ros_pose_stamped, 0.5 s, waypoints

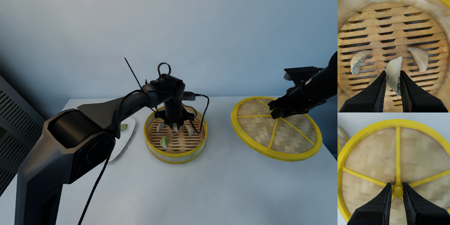R 333 -316 194, 31 4 -95, 10 -100 -1, 18. L 393 6 76, 16 -5 -99, -17 -99 3, 20. Camera 17 15 549, 69 3 -73, -1 -100 -4
right_pose: {position: {x: 0.3330, y: -0.3156, z: 0.1939}, orientation: {x: -0.987, y: -0.047, z: -0.156, w: 0.012}}
right_gripper: {position: 0.0182}
left_pose: {position: {x: 0.3931, y: 0.0055, z: 0.0761}, orientation: {x: 0.993, y: -0.082, z: 0.081, w: 0.019}}
left_gripper: {position: 0.0204}

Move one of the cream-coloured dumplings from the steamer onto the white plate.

right_pose: {position: {x: 0.3331, y: -0.3158, z: 0.1937}, orientation: {x: -0.986, y: -0.046, z: -0.157, w: 0.011}}
right_gripper: {position: 0.0000}
left_pose: {position: {x: 0.3889, y: 0.0208, z: 0.1018}, orientation: {x: 0.993, y: -0.073, z: 0.085, w: 0.022}}
left_gripper: {position: 0.0000}
